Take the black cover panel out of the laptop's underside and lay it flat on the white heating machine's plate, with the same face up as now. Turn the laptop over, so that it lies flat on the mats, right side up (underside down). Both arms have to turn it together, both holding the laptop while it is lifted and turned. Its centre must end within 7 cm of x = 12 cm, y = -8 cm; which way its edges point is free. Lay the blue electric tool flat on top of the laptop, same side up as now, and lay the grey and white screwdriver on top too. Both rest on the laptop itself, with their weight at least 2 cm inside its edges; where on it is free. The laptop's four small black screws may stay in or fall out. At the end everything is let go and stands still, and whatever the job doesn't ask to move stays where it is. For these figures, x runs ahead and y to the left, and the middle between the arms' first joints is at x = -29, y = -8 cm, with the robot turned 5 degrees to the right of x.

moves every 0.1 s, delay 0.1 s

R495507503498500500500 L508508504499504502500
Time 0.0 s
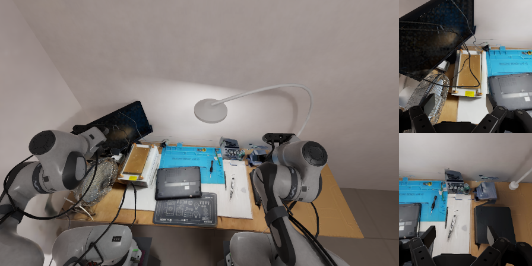C549 R580672359503587548600498499088e559627209 L397672364501587549600500498088e412628213

R490514505495499500500 L515515509499508504500
R483522509493499500493 L525524514498513507493
R478528512491499501493 L532529520498517509493
R479525513492500501494 L529526519498515508495
R479525515492500501495 L529527520498516509495
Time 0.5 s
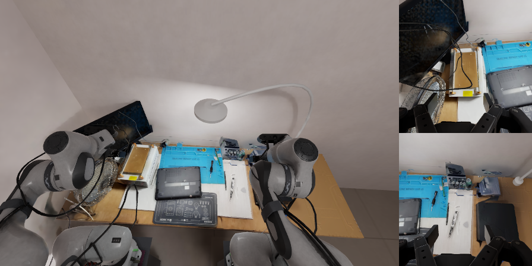C549 R576679360502591541600498500081e560622213 L405680367502589546599505485081e409625216

R479524516492500501495 L528528521499517509495
R479522516492500501495 L527527520499517510500
R478522517492500502495 L529529521498517510495
R477522519492500502495 L531530521498518511495
R478520519492500502500 L529528521498517510500
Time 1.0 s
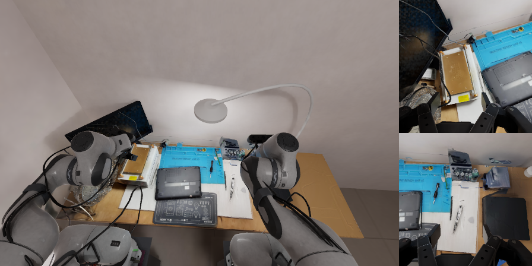C549 R569690363501595531600499501070e562614223 L415690373502590543593514466071e405617226

R477522519492500501495 L530529522498518510500
R476523520491500501495 L531530523498518510500
R477522519492500501500 L530527522499517510500
R476522520491500502495 L531528523498518510491
R476523521491500502495 L532528524498519510491
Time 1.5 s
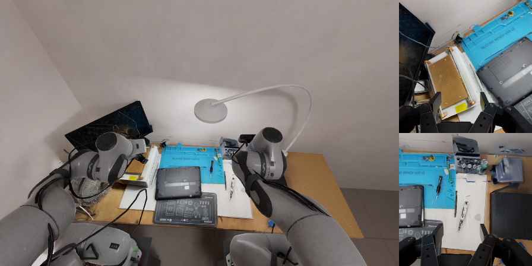C549 R563699367500598522600500503066e563608235 L425701378501591541584522450069e405609238

R477522520492500502500 L531525525498518509494
R476523521492500501496 L532526526498518509495
R475524521491500501495 L534527527498518510495
R476523520492500501500 L532526527498517509500
R476524520491500502495 L534527527498518509495
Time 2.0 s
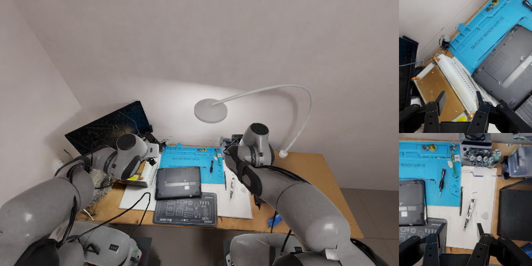C549 R555710371499600510600501504056e563602252 L437712383499593538567529432056e408602256

R475525520491500502495 L535528528498519509495
R476523520492500502500 L533527527498518509500
R475524520491500501495 L535528527498518509496
R474525520491500501495 L535529528498518509500
R475524519491500501500 L533527528498517508500
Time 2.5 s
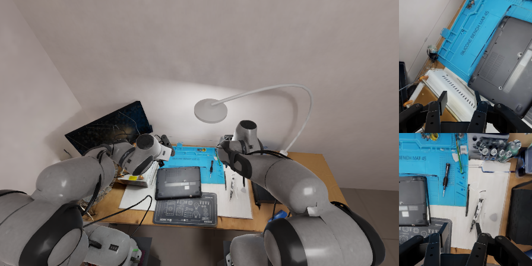C549 R548719375497600499600503505046e562600269 L448723389496593535547533418047e414600274

R475526519490500501495 L533529527499517508495
R474527519489501501495 L535530527500517508495
R476523517490501501500 L532527524501514507500
R474525517489501502495 L536528516504512506500
R473526517489500502495 L538527509507511506500
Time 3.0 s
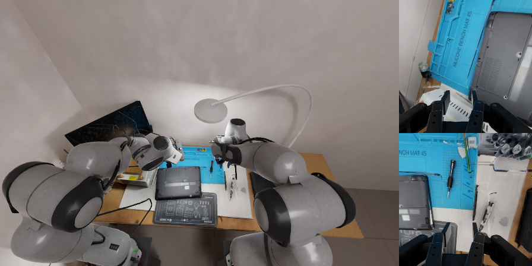C549 R542729380497599489600504506040e560601284 L458733394493593535527535410042e418601289

R476522515490500501500 L534522504507509504500
R474523515490500501495 L536520495511506503500
R472523513491501501495 L536517488514505502500
R472522512491501501500 L536515484516504502500
R468523509492501501500 L538514479517503501500
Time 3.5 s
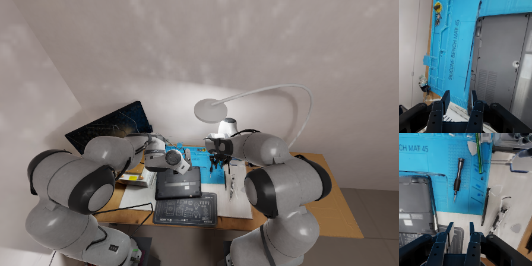C549 R533740383496598478600506507031e557606301 L470743390492588548513548413042e422604299

R464524507493501501500 L536514478519502502500
R462524505495501501500 L534512478519502502500
R460524502496501500500 L533512478519502501500
R461521501 L530511478517502501500
R464519502 L525510481515502500500
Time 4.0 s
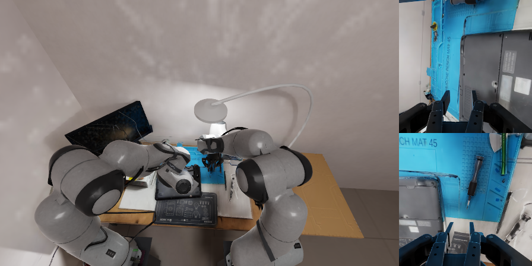C549 R522750383496596472599507508031e554612311 L482749380491575565508566425042e429606301

R468515503 L520508485513502500500
R477510504 L513504491509501500500
R481507505 L511502494508501500500
R484505505 L509501495508501499500
R484505505 L510500496508501499500
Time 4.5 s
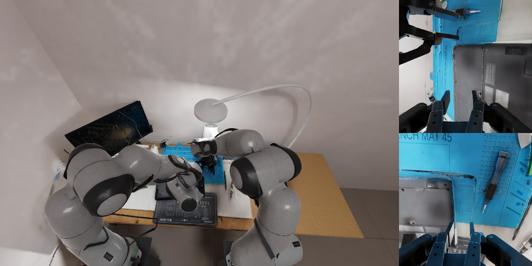C549 R514755382496596471599506508031e551615315 L486752375491568573506573432042e434609303

R484505504 L510501494507502499500
R485504504 L510501494506502499500
R485504504 L510500495506502499500
R485504504 L509500495506501499500
R486503504 L509499495506501499500
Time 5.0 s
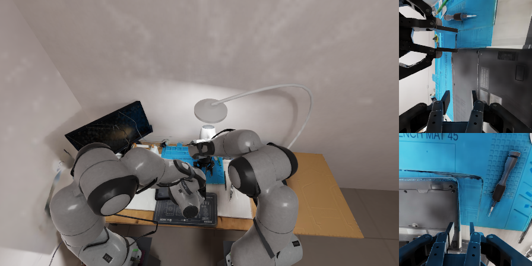C549 R511757382496596471600506508031e550616316 L489754373492564576505576436042e437610304

R489502505 L508498497505501499500
R491500505 L507497499504501498500
R493499506 L505497501503501498500
R493498506 L504496502503501498500
R493498505 L504496502503501498500
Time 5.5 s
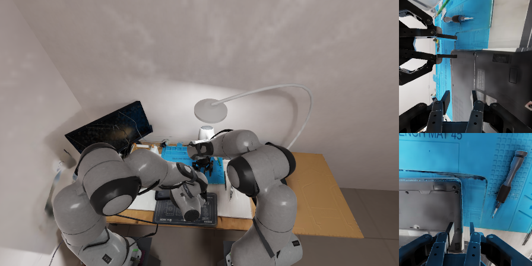C549 R509758382496596471600506508031e549617317 L489754372492563577505578437042e438610304

R494498505 L504496502503501498500
R494498505 L504496501503501498500
R494498505 L504496501503501499500
R494498505 L504496501502501499500
R494498505 L504496501
R494498504 L504496501
R496499503 L504496501
R497500501 L504496501
L504496501
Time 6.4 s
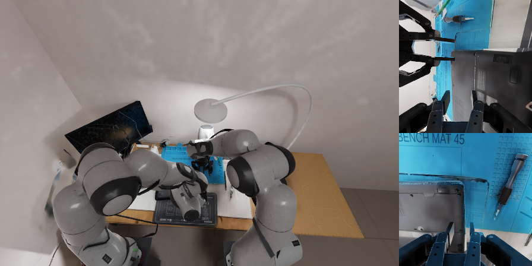C549 R508758383495596472600507506031e549617317 L490754372492563577505578437042e438610304

L504496501
L503497501
L502498501
L501498501
hold
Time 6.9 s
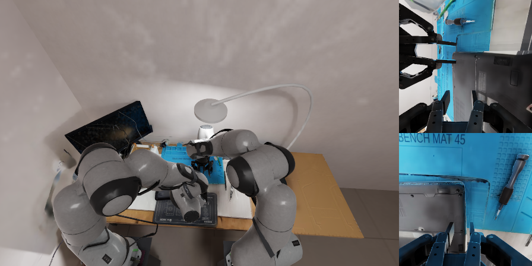C549 R508758383495596472600507506031e549617317 L491754372493562578505579438042e438611304

hold
R501502499 L500501500
R500505498500501501500 L499503499
R500508497 L499506498501501499500
R501510496500502501500 L498509497
R502510495 L497512496500501500500
R502510494 L496514496
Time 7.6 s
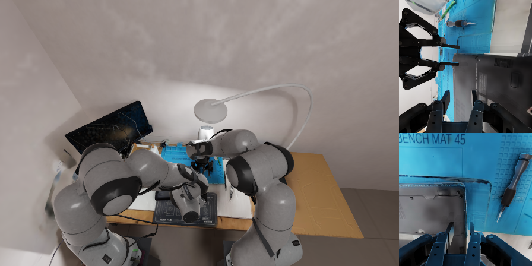C549 R507760383494596472600508504031e549618318 L491754372495561579505579439042e439611305

R503509494 L496513496
R503508494 L496511497
R503507494 L497510498
R503506495 L497509498
R504506494 L497510498
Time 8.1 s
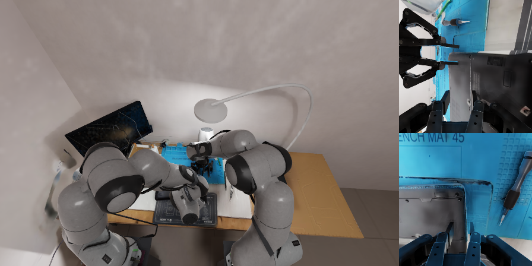C549 R507763383493596472600508504031e548619320 L491757371495561579505579439042e440612307

R504506494 L497510498
R504506494 L497511498
R504506494 L497511498
R504506494 L497510498
R504507494 L497511498
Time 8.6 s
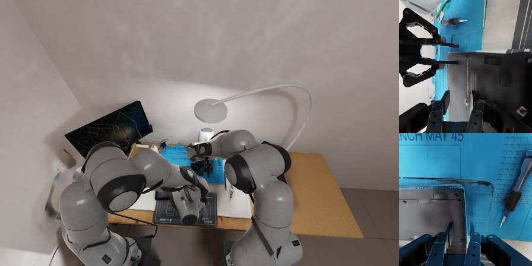C549 R507764383493596472600508504031e548619320 L490758371495561579504580440042e441613307

R504507494 L497511498
R504507494 L497511498
R504507494 L497511498
R504507494 L497511498
R504507494 L497511498
R504507494 L497511498
R504507494 L497511498
R504507494 L497511498
R503507494 L497513497
R501506494 L498514496
R499506494 L499516494
R497505495 L500518492
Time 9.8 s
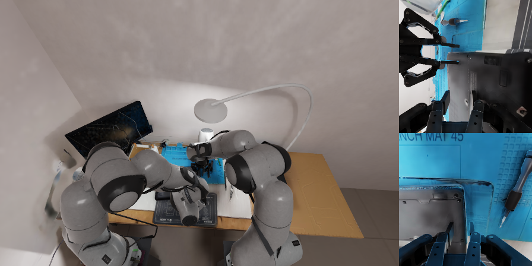C549 R507764383493596472600508504031e548619320 L490758371495560580504580441042e441613307

R495505495 L501520490
R493504495 L501522489497500500500
R491504495500499500500 L502524487496500500500
R489503495 L503526485495500500500
R487503496 L504528484495500500500
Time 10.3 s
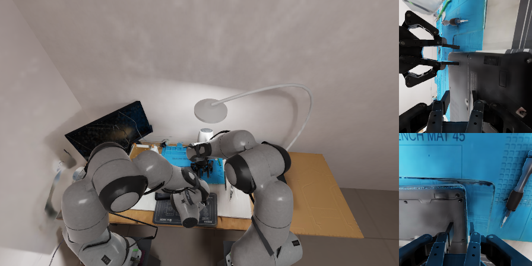C549 R506764383493596472600508504031e548619320 L490758371494557582504582443042e442613307

R488502496 L504529483494500500500
R487502497499499500500 L504529483494500499500
R484501498499499501500 L504529483493500499500
R480500497 L504529483493500499500
R476499497499499503500 L504529483493500499500
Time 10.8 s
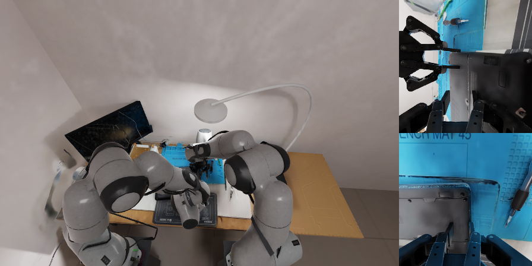C549 R504764382493596473600508504031e548619320 L490758370494556583504583444042e443614307

R473497496499500504500 L504529483493500499500
R470495495499500505500 L504529483493501499500
R469492493499501507500 L504529484493501499500
R468488492498501508500 L504529484492501499500
R468486491498501509500 L504529484492500499500
R468483490499500509500 L504529484492500499500
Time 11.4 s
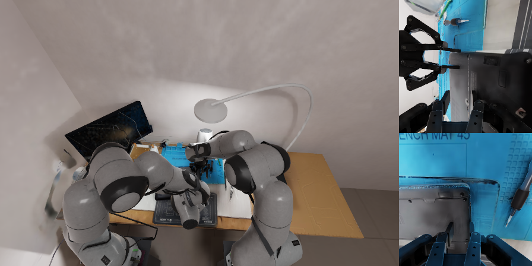C549 R504764382491596472599510502031e548619320 L490758370494556583504583444042e443614307

R468481489499499509500 L504529484492500499500
R468479489499499509500 L504529484492500499500
R467477488500499509500 L504529484492500499500
R467475488500499509500 L504529484492500499500
R467473488500499509500 L504529484492500499500
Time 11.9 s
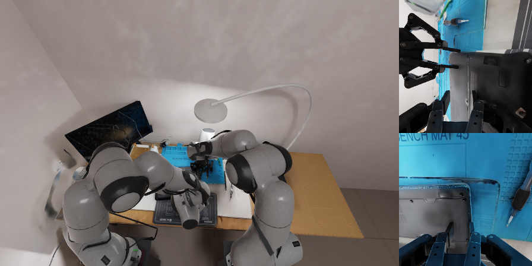C549 R504763382487595471599514501031e549619320 L490758370494556583504583444042e443614307

R467471488500499510500 L504529484492500499500
R467469488500500510500 L504529484492500499500
R467468488500500510500 L504529484492500499500
R468467488500500510500 L504529484492500499500
R468467489500499510500 L504529484492500499500
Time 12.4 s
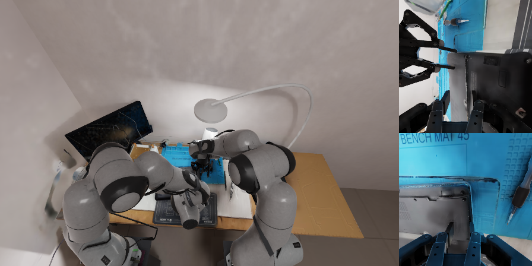C549 R504760382481594471598519499031e551618319 L490758370494556583504583444042e443614307

R470468491500499510500 L504529484492500499500
R472470491500499510500 L504529484492500499500
R472475490499498509500 L504529484492500499500
R474477490499498509500 L504529484492500499500
R476477491499498508500 L504529484492500499500
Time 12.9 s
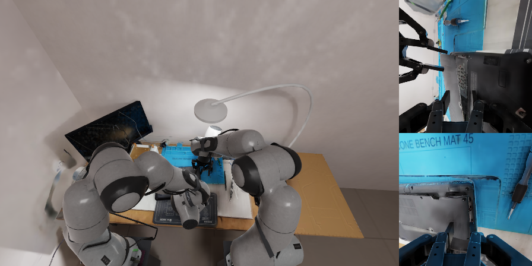C549 R504756383476593472597524497031e553615316 L490758370494556583504583444042e443614307

R477478491499498508500 L504529484492500499500
R478478491499498508500 L504529484492500499500
R479478492500498508500 L504529484492500499500
R479480492500498507500 L504529484492500499500
R480482491500498506500 L504529484492500499500
